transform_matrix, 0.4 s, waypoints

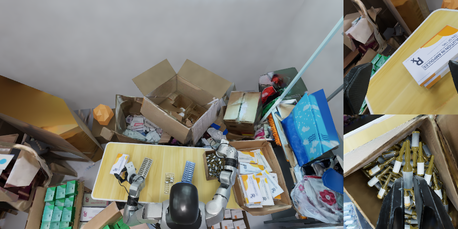R 368 -237 139, 23 -5 -97, -38 -92 -4, 8. L 235 382 144, 46 81 -36, 66 -58 -48, 81. Camera -87 45 1249, 57 3 -82, 5 -100 0
right matrix: 0.894 -0.383 0.231 0.368 -0.382 -0.923 -0.054 -0.237 0.234 -0.040 -0.972 0.139; gripper: 0.008
left matrix: 0.595 0.656 0.464 0.235 0.012 -0.585 0.811 0.382 0.804 -0.477 -0.356 0.144; gripper: 0.081

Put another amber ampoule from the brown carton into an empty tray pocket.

right matrix: 0.892 -0.386 0.236 0.374 -0.384 -0.922 -0.058 -0.245 0.240 -0.039 -0.970 0.157; gripper: 0.002
left matrix: 0.597 0.653 0.466 0.235 0.006 -0.585 0.811 0.382 0.802 -0.482 -0.353 0.145; gripper: 0.082
